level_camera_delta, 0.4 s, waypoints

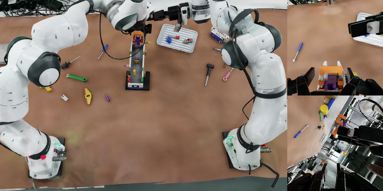R 28 915 913, -98 13 -13, -5 -86 -52, 26. L -27 947 828, 0 96 28, 100 2 -5, 77. Camera 1221, 0 90 43, 100 0 0

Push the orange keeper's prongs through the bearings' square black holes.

R500500500499501500501 L500488499497482497501
